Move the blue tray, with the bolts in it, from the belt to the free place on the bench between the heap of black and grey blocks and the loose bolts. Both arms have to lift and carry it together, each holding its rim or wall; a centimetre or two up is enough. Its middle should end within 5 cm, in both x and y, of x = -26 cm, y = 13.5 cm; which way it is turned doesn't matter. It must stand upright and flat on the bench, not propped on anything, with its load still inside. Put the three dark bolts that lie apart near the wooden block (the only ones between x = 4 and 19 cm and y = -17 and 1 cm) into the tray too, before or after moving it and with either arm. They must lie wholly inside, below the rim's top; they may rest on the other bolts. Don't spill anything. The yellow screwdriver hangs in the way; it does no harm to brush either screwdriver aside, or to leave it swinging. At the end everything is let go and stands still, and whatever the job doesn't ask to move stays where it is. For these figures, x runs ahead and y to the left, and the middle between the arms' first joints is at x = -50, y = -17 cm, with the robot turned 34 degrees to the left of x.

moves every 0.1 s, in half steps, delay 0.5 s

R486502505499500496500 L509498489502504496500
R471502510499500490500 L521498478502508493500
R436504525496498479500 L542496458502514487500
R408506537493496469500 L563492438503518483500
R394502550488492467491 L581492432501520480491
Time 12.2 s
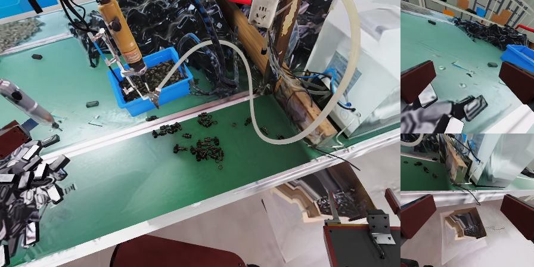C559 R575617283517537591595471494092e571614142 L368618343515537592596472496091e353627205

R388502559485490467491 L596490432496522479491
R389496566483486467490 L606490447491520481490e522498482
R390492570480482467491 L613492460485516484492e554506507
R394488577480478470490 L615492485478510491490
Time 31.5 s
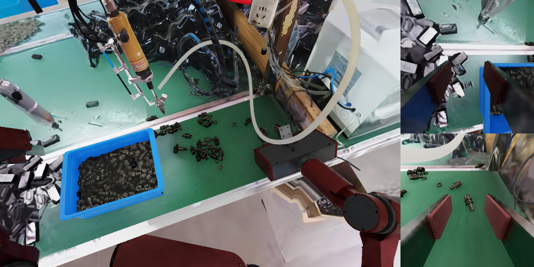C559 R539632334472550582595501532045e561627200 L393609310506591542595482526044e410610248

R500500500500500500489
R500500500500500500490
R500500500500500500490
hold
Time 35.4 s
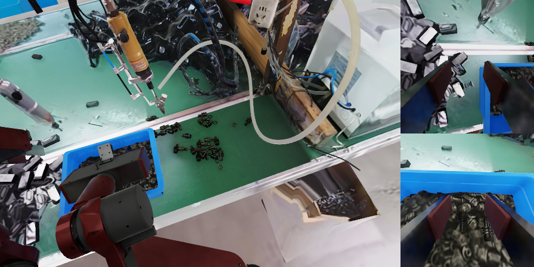C559 R442621315477566572595499531045e496613205 L393609310506591542595482526044e410610248

R610498545516546496500
R613514539511546498500
R612524535507546499500
R611532528501546501500
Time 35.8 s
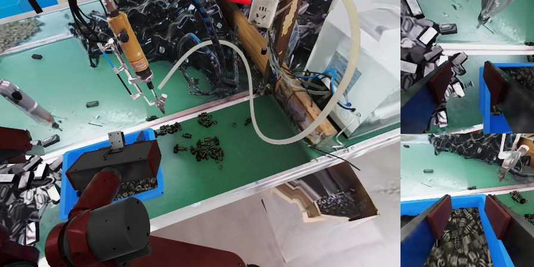C559 R459610323500551586600495503045e496613204 L393609310506591542595482526044e410610248

R610538523499544501500
R608542519499544501500
R608546516498546504500
R599538514500544503500
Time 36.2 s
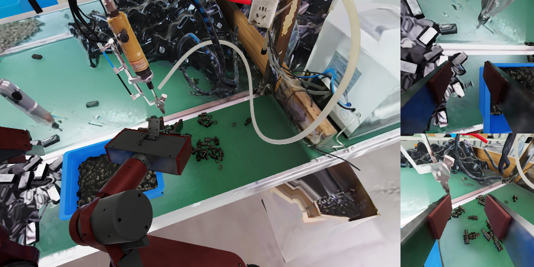C559 R480613331527544586596495472045e497613207 L393609310506591542595482526044e410610248

R589530516503542500500
R563520512503530500500
R538508508503518500500
R515502505503508500500
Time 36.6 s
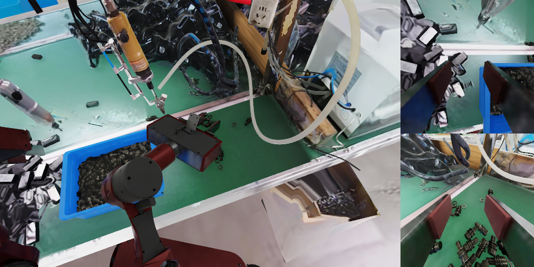C559 R505622336554545571580497441045e499611217 L393609310506591542595482526044e410610248

R504500502
hold
hold
R511506506
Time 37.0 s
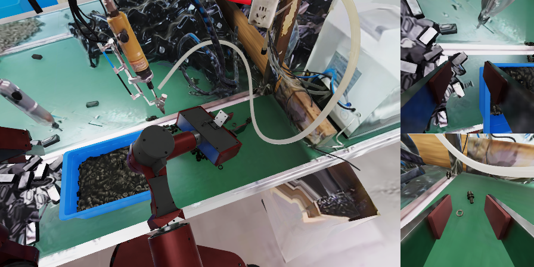C559 R522628339571545554560499420045e501607228 L393609310506591542595482526044e410610248

R522512515
R535520522
R542524527
R533520521
R521518513
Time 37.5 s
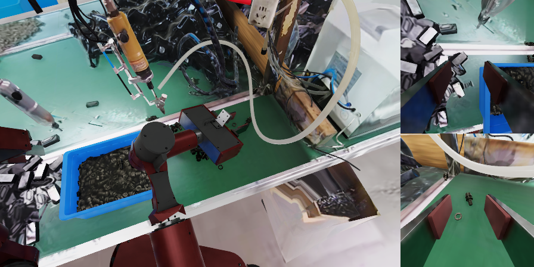C559 R523628339572544553560499420045e503607230 L393609310506591542595482526044e410610248

R510510507500502500460
R503502503500502500460
R500500500500500500481
R501500499500500500490
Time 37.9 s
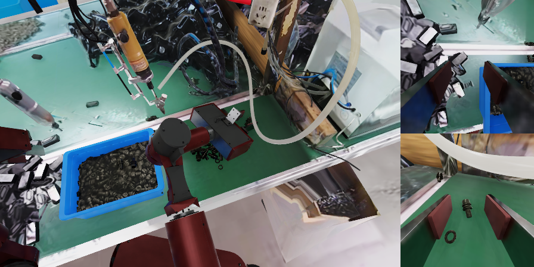C559 R530632343572544553560499420045e506608232 L393609310506591542595482526044e410610248

R500500500500500500490
R500500500500500500490
hold
hold
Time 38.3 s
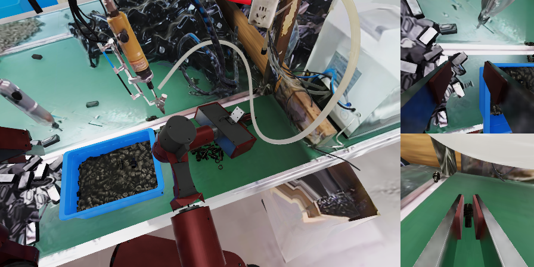C559 R532634345573544553559499419011e508608234 L393609310506591542595482526044e410610248

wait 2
R489490494500498500490
R478482488
R448470477503488506490
R422458469504476510490
R399458468508464512490
R386458472511456512490
R385458476511452512490
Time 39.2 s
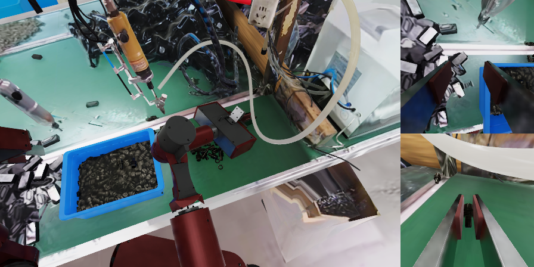C559 R530632344572544553560500420011e507609230 L393609310506591542595482526044e410610248

R383456481512450513490
R383460478511450509490
R383462478507450504490
R383470472500450500490
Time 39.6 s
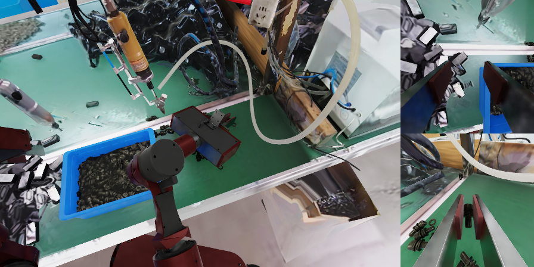C559 R513623339556545569575507434011e503612219 L393609310506591542595482526044e410610248

R384476467497452497490
R384490458490454493490
R386502451485456487490
R390516447479460484490
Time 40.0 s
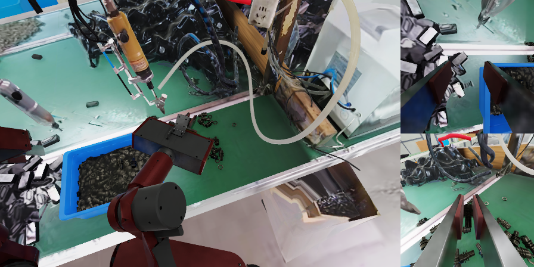C559 R483613334517542589595517474011e503617207 L393609310506591542595482526044e410610248

R391528443476462484490
R407540447478468485490e464478506
R421548456479474484490e466480505
R450540476486484491535
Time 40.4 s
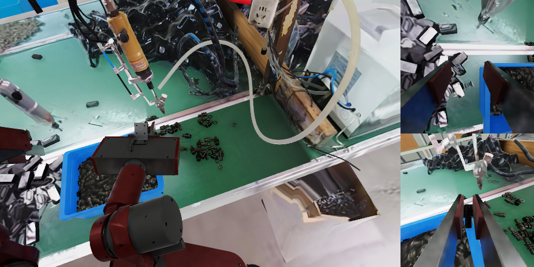C559 R457611325488548587599510508011e504617206 L393609310506591542595482526044e410610248

R476528495494492497535
R492516500499498499516
hold
hold
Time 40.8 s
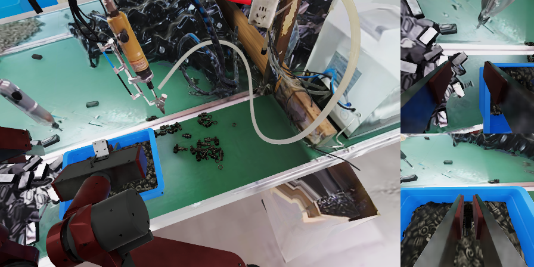C559 R439618315476563574595502530011e499614208 L393609310506591542595482526044e410610248

hold
R502488496
R503476492
R512456489
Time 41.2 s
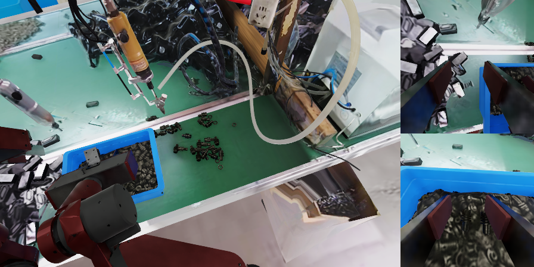C559 R433623312473567569594501535046e497613209 L393609310506591542595482526044e410610248

R519442488
R533442494
R545446501
R537462504
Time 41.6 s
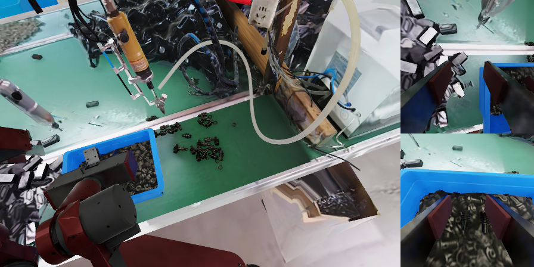C559 R434620312473567570594501535046e496612209 L393609310506591542595482526044e410610248

R525478504
R513490502
hold
hold
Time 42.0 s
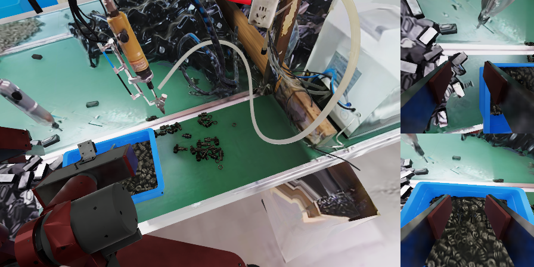C559 R441608310474567570594501535046e495611210 L393609310506591542595482526044e410610248

hold
hold
hold
hold
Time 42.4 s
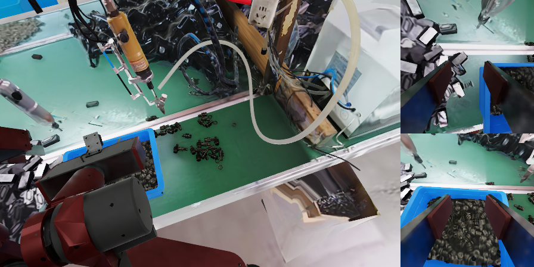C559 R444605311474567570594501535046e495610212 L393609310506591542595482526044e410610248

hold
hold
hold
hold
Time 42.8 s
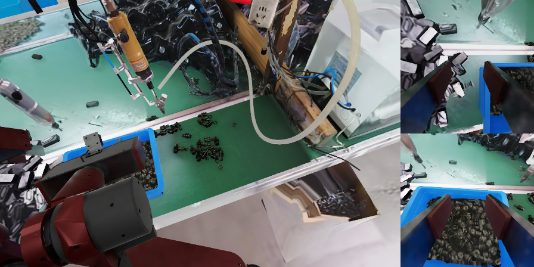C559 R444605311474567570594501535046e495610212 L393609310506591542595482526044e410610248

hold
hold
hold
hold
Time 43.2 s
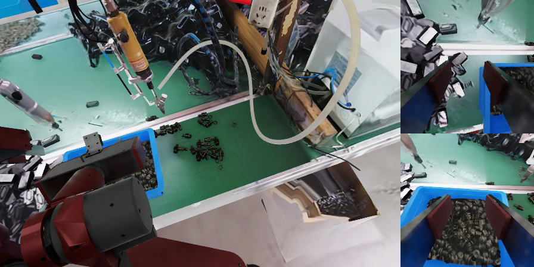C559 R444605311474567570594501535046e495610212 L393609310506591542595482526044e410610248

done
